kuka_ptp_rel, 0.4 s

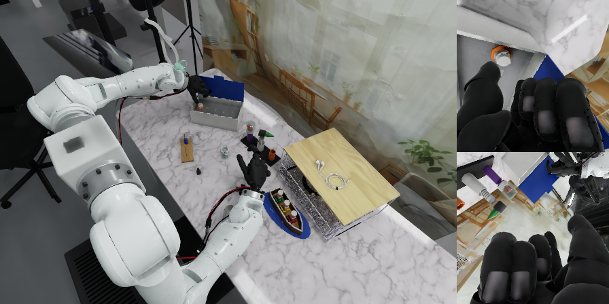R joints -95 -75 74 -86 -30 -36 -8, 429 -30 217, 0 98 22, -98 4 -17, 29, tips 0 -123 193, 17 -152 190, 11 -119 114, 15 -111 103, 21 -115 96. L joints 71 -34 -65 -80 59 -13 -22, 525 432 122, 0 0 -100, 99 12 1, 37, tips -33 132 203, -25 170 202, -11 118 119, -7 114 105, 2 117 92. Camera 42 -428 964, 37 47 -80, 79 -61 0

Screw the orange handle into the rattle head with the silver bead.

R: GRIP(31.8)
L: PTP_REL {A1 0.27, A2 -1.60, A3 1.05, A4 2.55, A5 1.71, A6 0.27, A7 2.46}
L: GRIP(35.2)
